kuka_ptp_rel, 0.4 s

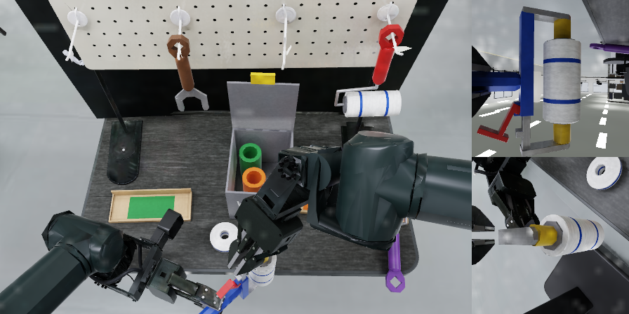R joints -75 -34 95 -105 151 -19 -62, 332 27 233, -40 45 -80, -75 -66 0, 9. L joints -32 31 -58 -63 60 66 -78, 295 76 118, -38 -93 -2, 1 -2 100, 22. Camera 145 -1 865, 52 5 -85, 1 -100 -5

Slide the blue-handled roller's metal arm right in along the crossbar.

R: PTP_REL {A1 -12.22, A2 14.88, A3 4.89, A4 -13.20, A5 2.95, A6 -34.28, A7 3.10}
R: GRIP(38.1)
L: PTP_REL {A1 0.15, A2 1.52, A3 3.45, A4 -3.47, A5 4.99, A6 8.97, A7 8.03}
L: GRIP(0.0)
